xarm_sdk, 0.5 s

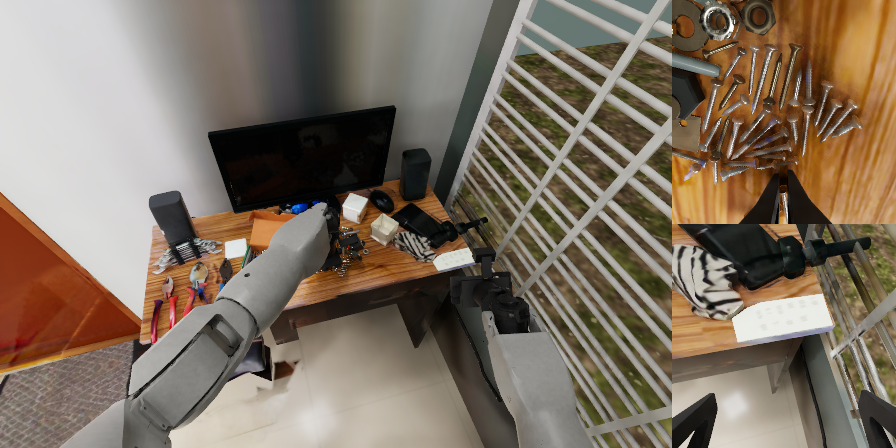R 586 -277 91, 77 -5 -63, 3 -99 12, 89. L 667 95 12, 1 0 -100, -95 -32 -1, 5. Base. Camera 161 61 826, 63 0 -77, 0 -100 0
right.set_servo_cartesian([585.7, -277.1, 91.3, 169.5, -49.8, 9.6])
right.set_gripper_position(840)
left.set_servo_cartesian([666.9, 95.4, 12.0, -179.2, -0.2, -71.5])
left.set_gripper_position(46)
base.move(0.0, 0.0, 0.0)

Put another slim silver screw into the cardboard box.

left.set_servo_cartesian([646.6, 93.7, 38.5, -182.3, -0.8, -75.0])
left.set_gripper_position(5)
base.move(0.0, 0.0, -0.1)
